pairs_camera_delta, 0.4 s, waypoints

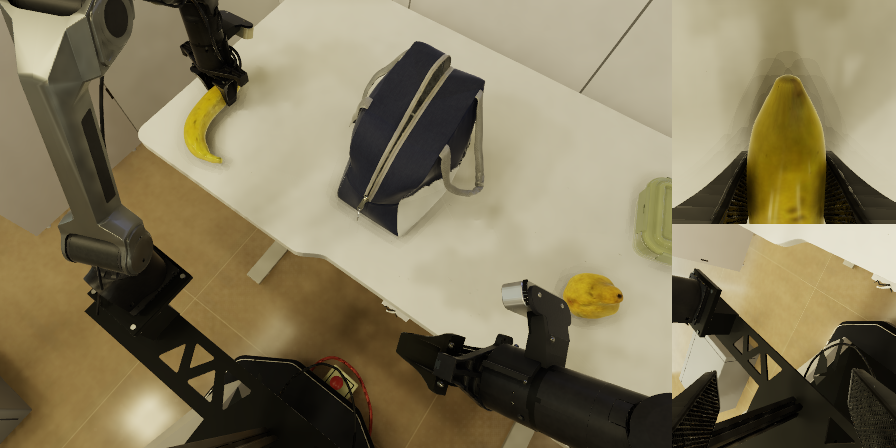R 104 136 452, -60 -7 80, 75 31 59, 69. L -217 -251 805, -1 50 86, 81 51 -29, 34. Camera 657, 0 -41 -91

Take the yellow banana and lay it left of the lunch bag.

R: position x=+0 y=+0 z=+0 grip=+1 | L: position x=-5 y=+1 z=-2 rotation rx=-0.1 ry=-0.8 rz=+0.4 grip=+36
